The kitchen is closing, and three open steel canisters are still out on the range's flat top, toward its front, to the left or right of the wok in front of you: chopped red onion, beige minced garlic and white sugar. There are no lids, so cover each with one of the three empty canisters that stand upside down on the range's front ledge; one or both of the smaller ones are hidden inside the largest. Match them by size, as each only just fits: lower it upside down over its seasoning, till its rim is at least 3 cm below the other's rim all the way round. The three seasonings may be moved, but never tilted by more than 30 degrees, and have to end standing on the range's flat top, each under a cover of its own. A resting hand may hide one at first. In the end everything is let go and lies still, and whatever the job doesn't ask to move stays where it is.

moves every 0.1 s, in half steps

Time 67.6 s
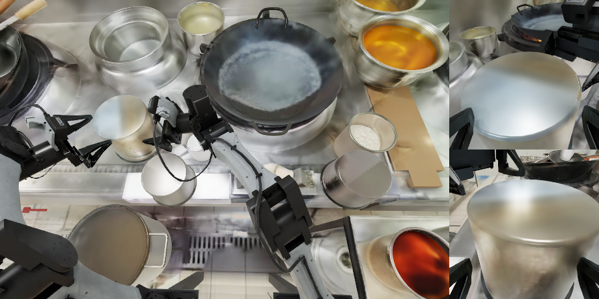C565 R438633330402519505504494600098 L412622322570525567568509427098

R536452528506514502500 L456536494488488507500
R534454528506514502500 L460536496488490507500
R532462530506514502500 L468530496488492507500
R528482533502514500500 L480522499492494504500
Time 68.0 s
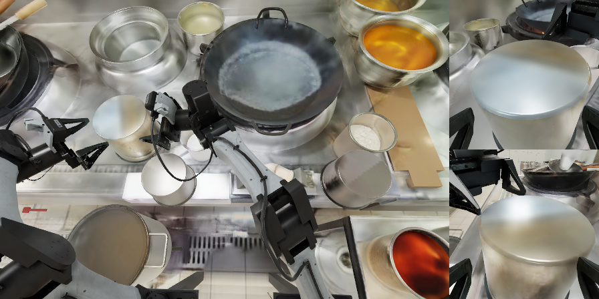C565 R439626328402517505504491600098 L407625322567528569570508429098

R522506531500512498500 L492512500496498504500
R518518529498512496500 L498504498
R511516521498508498500
R503516510
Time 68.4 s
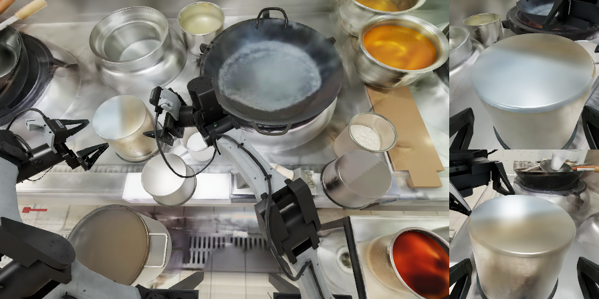C565 R441625332402517510508491599098 L407626322566530569570508429098

R498514502
R496514502
R496510500
R496510500
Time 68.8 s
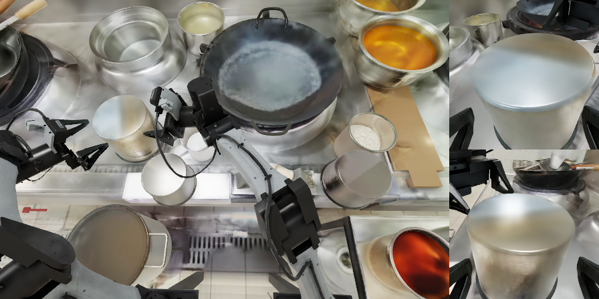C565 R441626332402518510509491599098 L406626322566530569570508429098

R496510500
R496510500
R496510500
R498510500
R498510500
R498510500
R498510500
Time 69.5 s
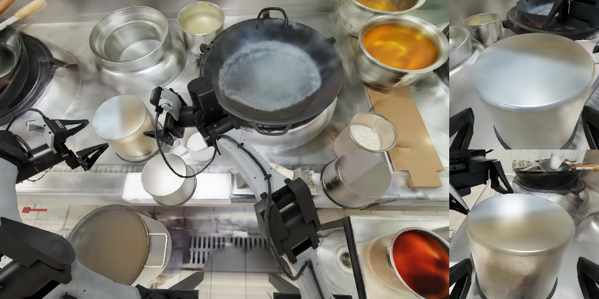C565 R441626332402518510509491599098 L406626322566530569570508429098

R498508500
hold
hold
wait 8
R512492495500502500500 L504492496496490502500
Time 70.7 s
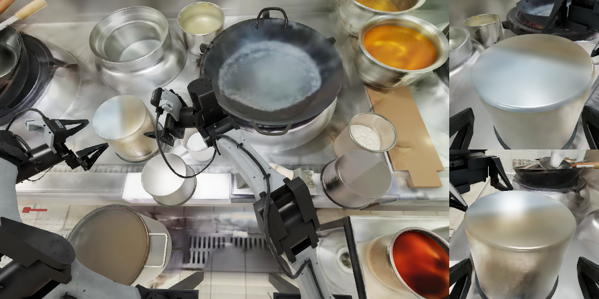C565 R441627332402518510509492599098 L406626322565530569570510430098

R524486491500504500500 L507486490492482504500
R537480480496508500500 L519474473482468501500
R553450475500512502500 L526454465476460503500
R562412471506514506496 L532448464472452500500
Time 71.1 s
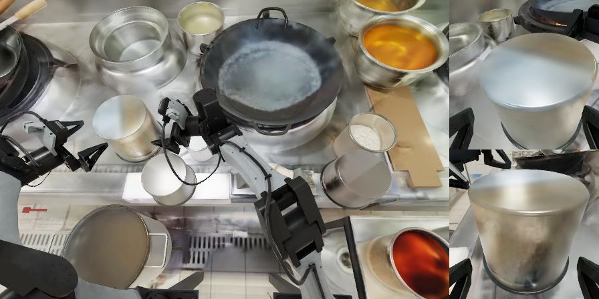C565 R445634329403521511511498599097 L407623319554534577579513440098

R564396468510516507500 L530458468468448498500
R562408461508516508500 L533478476466446494500
R560430453504516506500 L527486481466444496500
R557448445500518504500 L525490485468442498500
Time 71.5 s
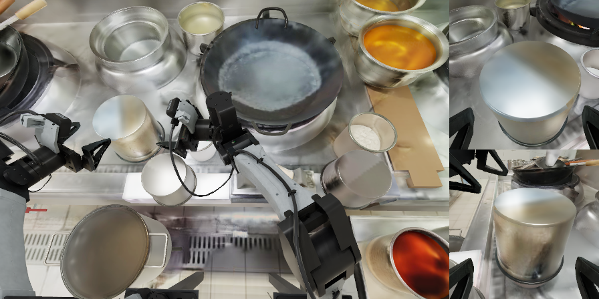C565 R454625322403518517516496599095 L412616316536545582590507457098

R557452441500518504500 L523490489470440500500
R557450435502520504494 L522490493472440500500
R554452429502520504494 L518494495474438499500
R550458425502520504495 L518500495474436499500
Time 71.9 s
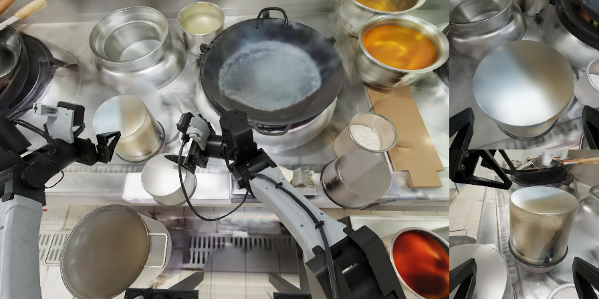C565 R461623312404518523523497597090 L418614317519555582597503475098

R546466423502520506500 L516498497476436499500
R531472448502516504500 L502492494484450501500
R525482445502514504500 L496480498488448503500
R527490438502516504500 L504472504490446503500
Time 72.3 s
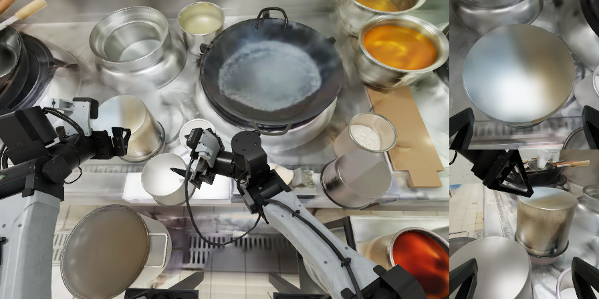C565 R468622301406516530530498595088 L423616317502567574600499498098

R532498424500518504500 L515476509488442503500
R530496426502520506500 L513488511486438501500
R531504436502522506495 L505500512484434499500
R531514444500522506495 L503502512486434499500
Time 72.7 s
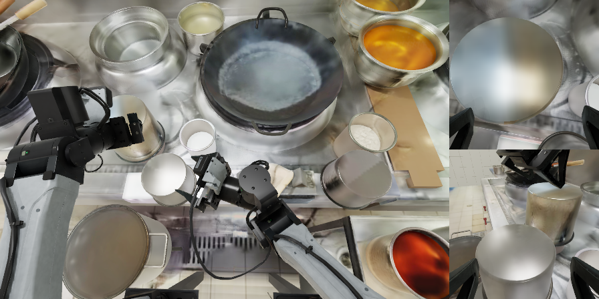C565 R472624289408514536536498593084 L430616320488576564598498520098

R532524454500524506495 L501498512490434499500
R530524462500524506500 L501494510494436498500
R523516477500520504500 L494490508498448500500
R521512485500518504500 L492490506502454502500
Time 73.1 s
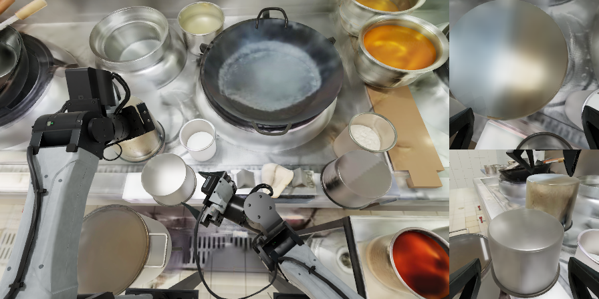C565 R475630283411513544544500590081 L432618321477582553590498543098

R519508487502516504500 L494490504502460502500
R519510483502514504500 L500492504500464502500
R517506485502512504500 L500492504500468502500
R513498489502510504500 L496490504504474504500
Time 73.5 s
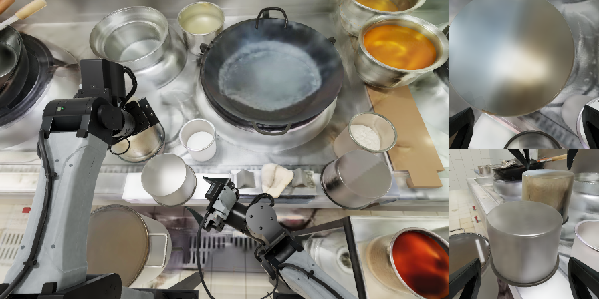C565 R477634281413512548548500588081 L434619322472584546584498554098

R512496491502510504500 L496490502504476506500
R511496489504510504500 L498490500502478506500
R511502487502508502500 L500492502502478504500
R513504489502508502500 L500494504502478504500
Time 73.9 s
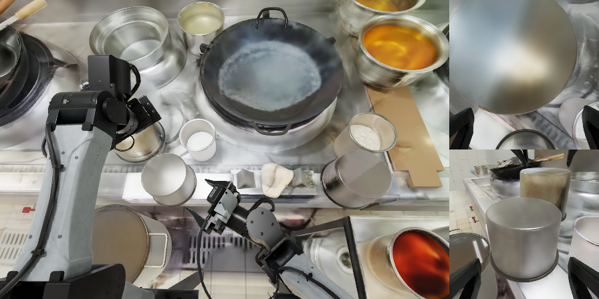C565 R477636280414512550551500586081 L434620322470586542579498561098

R511500489502508504500 L498492504502480506500
R510496491502506502500 L496490502504484508500
R508498494 L494488500506488508500
R506494496 L494488498504492508500
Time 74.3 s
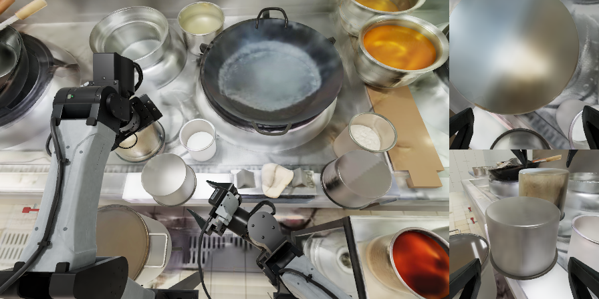C565 R478636280415511551552500586081 L435620323469586540576497564098

R506494496 L494488498504494508500
R506494496 L494488498505494510500
R506494494 L496490498504494508500
R506494494 L496490498504496506500
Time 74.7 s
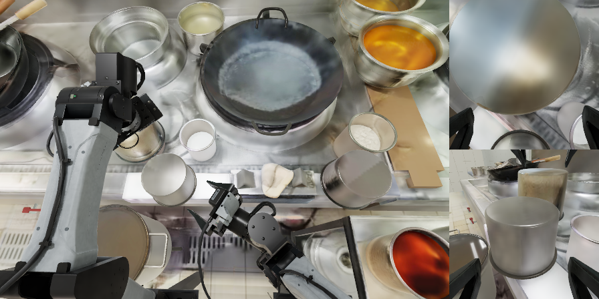C565 R478636279415510552553500585081 L434619323466585540575499566098

R504494496 L496492498
L498494498
L500496498
L502498498
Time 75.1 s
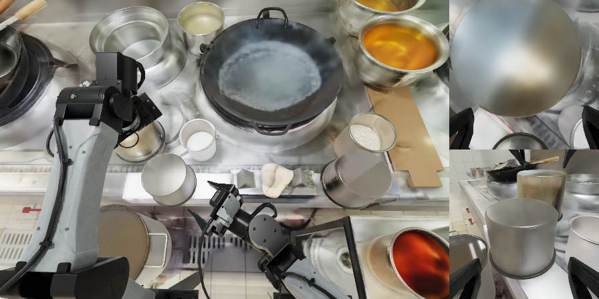C565 R479635279416510553553500585081 L434619323464584541574499567098

L502498496
L502498496
L502498496
L502498496
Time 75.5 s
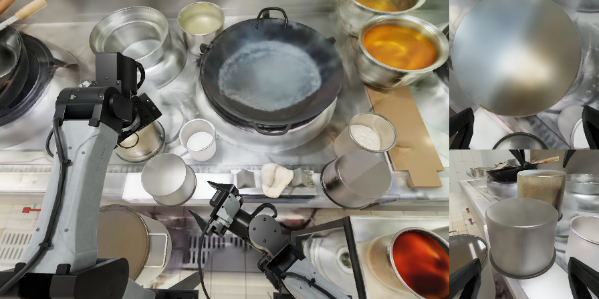C565 R479635279416510553553500585081 L434619323464584541574499567098

hold
hold
hold
hold
L502518500
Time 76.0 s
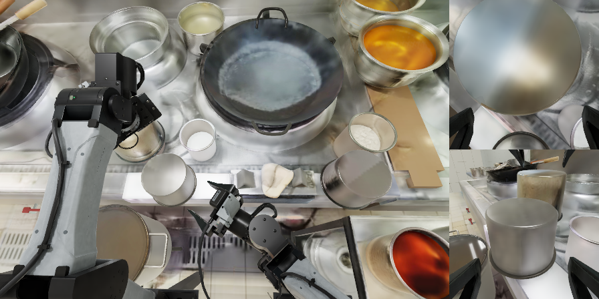C565 R479635279416510553553500585081 L434619323464584541574499567098

L500536500498500498500
L500560494496498498500
L500572494
L499578490496496498500
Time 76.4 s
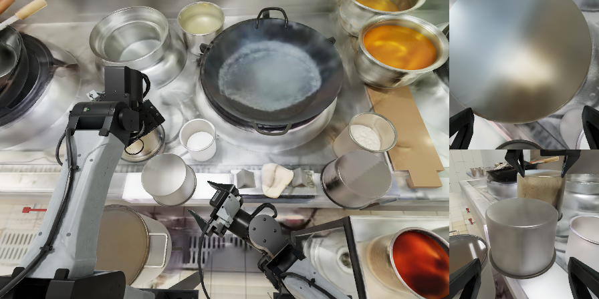C565 R479635279416510553553500585081 L434624323463582544574497567098

L501596490492496496500
L500618492484494495500
L502642492477494491500
L490650501473496489500
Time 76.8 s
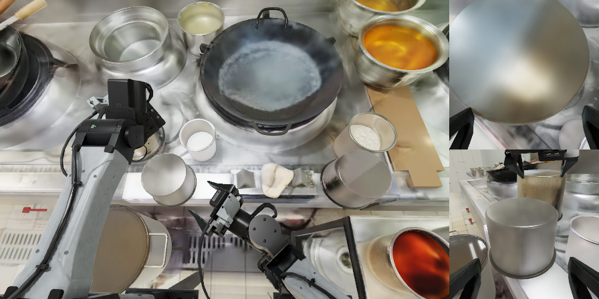C565 R479635279416510553553500585081 L433627323458576550573495568098

L494646498469498486500
L486628507473500487500
L463558526498502498500
L438530535508504508500
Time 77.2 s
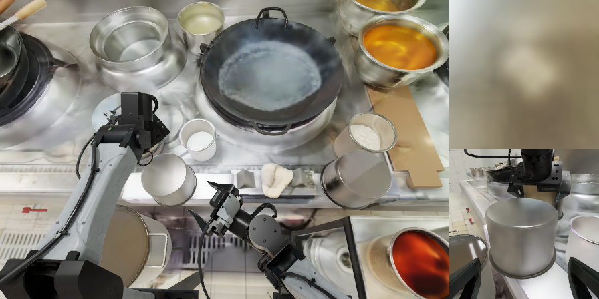C565 R479635279416510553553500585081 L431641325461580545573496569098

L422528538509508516500
L414528535507510520500
L404526531507510524500
L403526527505508524500
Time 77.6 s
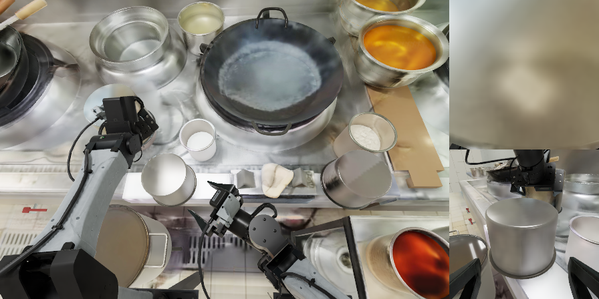C565 R479635279416510553553500585081 L420641332458570558576492564099

L423528514499504520500
L431530512497504518500
L437532513497502516500
L435534514497502514500
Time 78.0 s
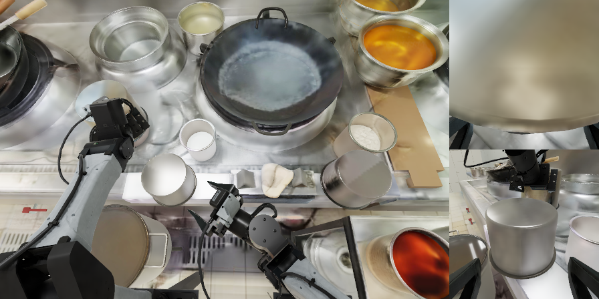C565 R479635279416510553553500585081 L413640336455562564579494561099

L439534511497500512500
L450536505495500510500
L454536503492498508500
L456536502492498506500
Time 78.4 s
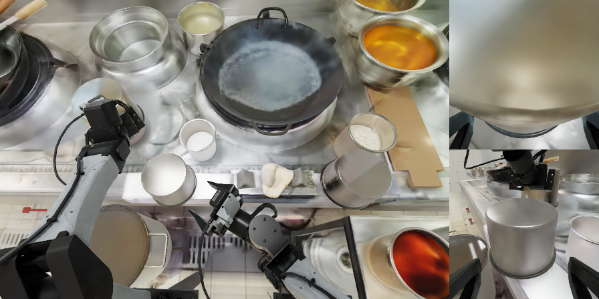C565 R479635279416510553553500585081 L409640338454559567580495559099

L454536505494498506500
L452536505494496506500
L452538503494496506500
L454538503494496506500
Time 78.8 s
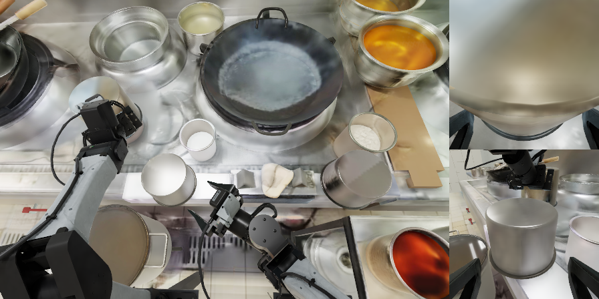C565 R479635279416510553553500585081 L406640339454555569581496558099

L458540500492496504500
L464540496490496503500
L466540496490494503500
L468540496490494503500
L468540496490494503500
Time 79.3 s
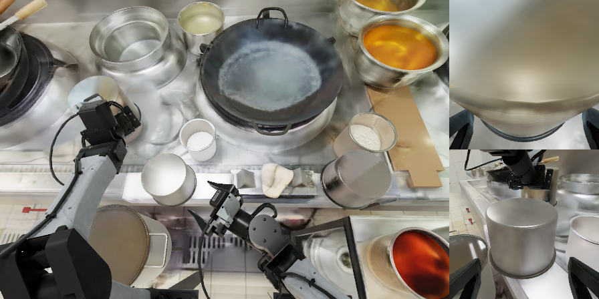C565 R479635279416510553553500585081 L405640340453554570582496558099

L468540496490494503500
L472538494490494501500
L477532491490494501500
L482520493492494502500
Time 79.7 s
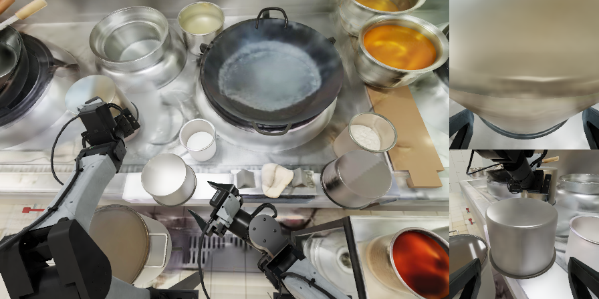C565 R479635279416510553553500585081 L403644340454556568582497558099

L486506493496494504500
L490498495
L492496496
L494496496
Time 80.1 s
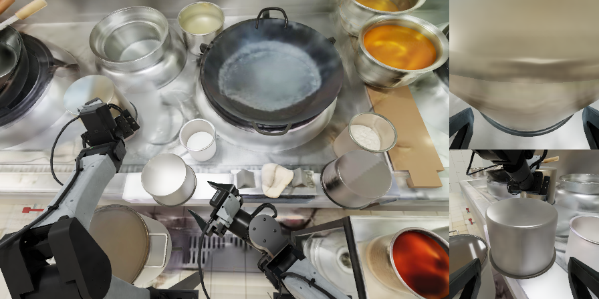C565 R479635279416510553553500585081 L402645340452557567581499559099

L496496498
L498496498
L498496500
L500496500
